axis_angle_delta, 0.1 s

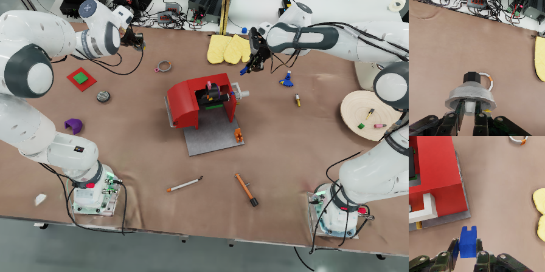R 535 -122 210, -2 40 -91, 99 13 3, 24. L 589 407 251, 45 -18 -87, 9 -96 25, 16. Camera -283 28 1110, 44 3 -90, 9 -100 1

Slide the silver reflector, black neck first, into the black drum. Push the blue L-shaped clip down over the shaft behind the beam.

right position: -0.1 2.6 2.1; rotation: -0.93 -0.26 0.27 5.9; gripper: 0.0
left position: -1.5 -2.3 1.6; rotation: -0.16 -0.14 -0.98 7.8; gripper: 0.0
